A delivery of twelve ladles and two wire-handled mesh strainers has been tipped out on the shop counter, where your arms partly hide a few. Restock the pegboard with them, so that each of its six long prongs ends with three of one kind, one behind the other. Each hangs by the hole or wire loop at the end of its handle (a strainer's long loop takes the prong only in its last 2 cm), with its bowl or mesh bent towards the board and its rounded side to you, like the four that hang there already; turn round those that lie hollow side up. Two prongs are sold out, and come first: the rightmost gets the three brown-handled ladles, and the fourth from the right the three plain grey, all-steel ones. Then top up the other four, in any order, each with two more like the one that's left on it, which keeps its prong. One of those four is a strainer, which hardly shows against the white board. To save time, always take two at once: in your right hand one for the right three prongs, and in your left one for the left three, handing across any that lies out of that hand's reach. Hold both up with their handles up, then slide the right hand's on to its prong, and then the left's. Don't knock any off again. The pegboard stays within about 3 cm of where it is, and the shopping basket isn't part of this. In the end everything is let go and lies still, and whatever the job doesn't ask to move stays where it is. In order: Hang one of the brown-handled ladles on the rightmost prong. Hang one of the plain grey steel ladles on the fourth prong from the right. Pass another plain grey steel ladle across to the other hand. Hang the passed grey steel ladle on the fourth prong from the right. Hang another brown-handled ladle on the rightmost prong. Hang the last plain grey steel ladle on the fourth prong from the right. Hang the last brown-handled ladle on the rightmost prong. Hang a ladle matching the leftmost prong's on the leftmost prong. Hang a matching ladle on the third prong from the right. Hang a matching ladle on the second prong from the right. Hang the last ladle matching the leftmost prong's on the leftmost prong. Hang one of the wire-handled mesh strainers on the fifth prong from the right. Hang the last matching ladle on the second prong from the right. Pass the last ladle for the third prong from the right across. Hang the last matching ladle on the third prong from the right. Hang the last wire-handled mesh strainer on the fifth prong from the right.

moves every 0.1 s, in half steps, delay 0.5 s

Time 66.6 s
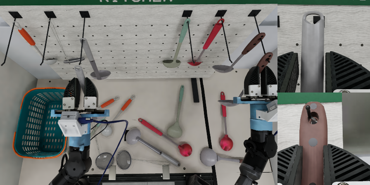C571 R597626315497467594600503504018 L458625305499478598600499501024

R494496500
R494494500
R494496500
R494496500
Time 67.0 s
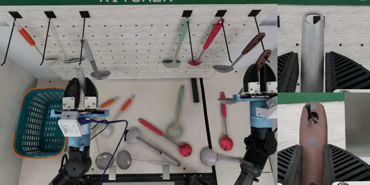C571 R596626317496467594600503506018 L458625305499478598600499501024

R494496500
R496496499
R498496499
R498496499
R498496499
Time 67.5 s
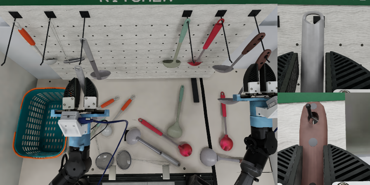C571 R596626317495468594600503506018 L458625305499478598600499501024

hold
hold
hold
hold
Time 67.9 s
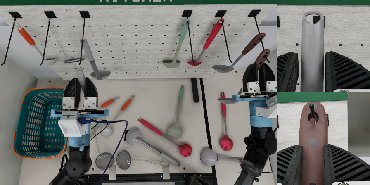C571 R595626317494468594600502507018 L458625305499478598600499501024

R501498520516504500490 L503502503
R503496541532508497490 L503502505
R504500555543512497490 L505504509
R505500559545514498490 L503504510
R506500536532512497490 L499502511500498500490
R503498512518508499490 L499502513
R501494496508504500526 L499502513498498501490
R498494492504500499526 L499502513
